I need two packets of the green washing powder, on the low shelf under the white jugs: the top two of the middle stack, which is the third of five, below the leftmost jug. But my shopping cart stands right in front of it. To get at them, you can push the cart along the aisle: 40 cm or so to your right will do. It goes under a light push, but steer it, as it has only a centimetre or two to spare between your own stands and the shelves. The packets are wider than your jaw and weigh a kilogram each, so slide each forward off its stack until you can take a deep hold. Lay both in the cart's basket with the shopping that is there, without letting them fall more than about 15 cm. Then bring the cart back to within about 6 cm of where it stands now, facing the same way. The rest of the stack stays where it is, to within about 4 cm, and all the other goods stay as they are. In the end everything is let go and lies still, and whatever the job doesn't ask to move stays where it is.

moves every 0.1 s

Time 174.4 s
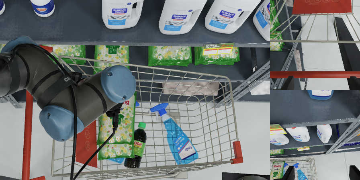C573 R619652341502589545600500494088 L468744309455589504503505400087

hold
hold
hold
hold
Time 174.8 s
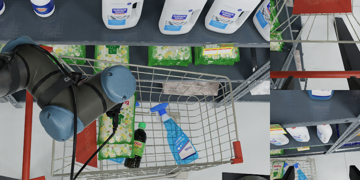C573 R619652341502589545600500494088 L468744309455589504503506400087

done
